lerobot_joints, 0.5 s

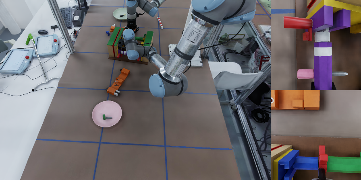R joints 36 -54 97 -94 113 -198, 461 -142 95, 0 0 -100, -99 17 0, 1. L joints -34 -126 -83 -125 -125 -66, 440 64 63, -7 -39 -92, -16 -90 39, 31. Camera 377 1112 1026, 3 -58 -82, -100 -4 0
{"right_j1.pos": 35.5, "right_j2.pos": -54.1, "right_j3.pos": 96.6, "right_j4.pos": -93.8, "right_j5.pos": 113.5, "right_j6.pos": -198.2, "right_grip.pos": 1, "left_j1.pos": -34.4, "left_j2.pos": -126.4, "left_j3.pos": -83.3, "left_j4.pos": -125.1, "left_j5.pos": -124.6, "left_j6.pos": -66.4, "left_grip.pos": 36}

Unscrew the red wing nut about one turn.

{"right_j1.pos": 35.4, "right_j2.pos": -53.5, "right_j3.pos": 96.3, "right_j4.pos": -94.0, "right_j5.pos": 113.4, "right_j6.pos": -198.1, "right_grip.pos": 0, "left_j1.pos": -35.9, "left_j2.pos": -125.2, "left_j3.pos": -74.8, "left_j4.pos": -149.8, "left_j5.pos": -129.8, "left_j6.pos": -75.1, "left_grip.pos": 0}
